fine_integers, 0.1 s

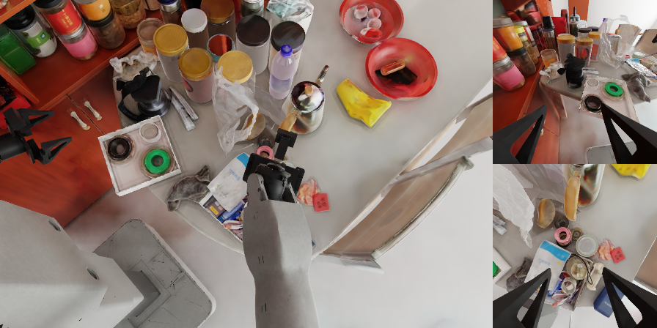R 550 -131 158, 35 20 -91, 44 -90 -3, 81. L 248 332 154, 92 -12 -37, -13 -99 0, 89. Camera 319 -269 1040, 21 22 -95, 71 -70 0
55027,-13138,15804,-28890,-6580,-6021,8089,24777,33177,15426,25342,-1661,17267,8897

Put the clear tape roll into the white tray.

58637,-14171,14459,-29782,-6685,-3924,8102,24763,33189,15385,25360,-1680,17258,8897
